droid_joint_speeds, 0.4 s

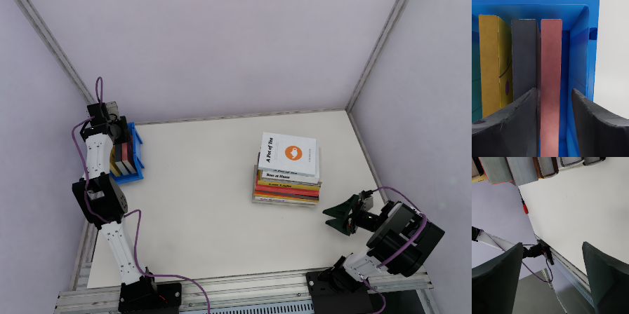R joints -50 90 37 -56 -64 -20, 197 -311 92, 60 69 -41, -29 -30 -91, 61. L joints 14 133 123 -37 3 3, 578 443 126, 67 12 -73, 18 -98 -1, 34. Camera -101 14 976, 54 -2 -84, -7 -100 -2

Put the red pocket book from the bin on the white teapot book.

[0.00, 0.00, 0.00, 0.00, 0.00, 0.00, 0.31, 0.00, 0.00, -0.01, 0.01, 0.00, 0.00, 0.62]
